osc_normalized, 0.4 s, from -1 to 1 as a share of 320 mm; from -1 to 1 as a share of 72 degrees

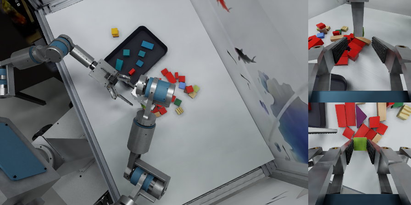R 462 -130 99, -1 0 -100, 17 -98 0, 29. L 449 -74 99, 14 -85 -50, -99 -17 1, 55. Camera 379 -265 1096, 11 12 -99, 70 -71 0

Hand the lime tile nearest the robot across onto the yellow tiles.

[-0.016, 0.066, 0.002, 0.000, 0.000, 0.000, 1.00, -0.001, -0.003, 0.005, -0.003, 0.003, 0.002, -0.20]
